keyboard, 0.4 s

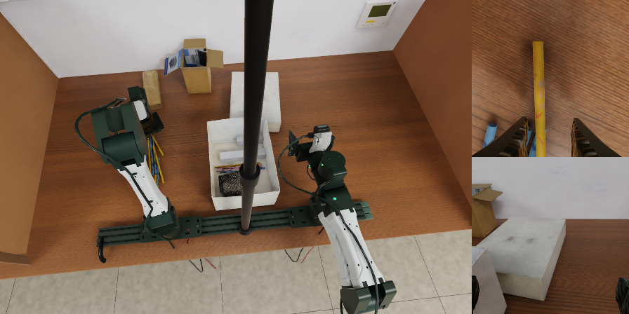R 213 702 450, -21 8 98, 98 5 20, 93. L -357 861 565, -16 94 29, 87 0 49, 32. Camera 890, -1 89 46, 100 2 0

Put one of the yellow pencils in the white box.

L> f12 x1
